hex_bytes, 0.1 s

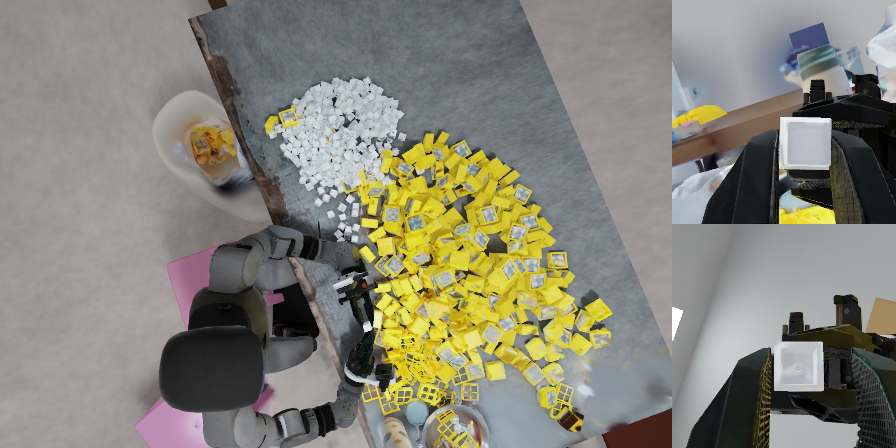R 76 908 -174, 28 -41 87, 19 91 37, 25. L 64 896 -144, 27 -32 -91, -88 31 -37, 15. Camera 1062, 0 100 9, 100 0 0

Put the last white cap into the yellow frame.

7DF8058217FA7F87F8B32800800800800800800E2D
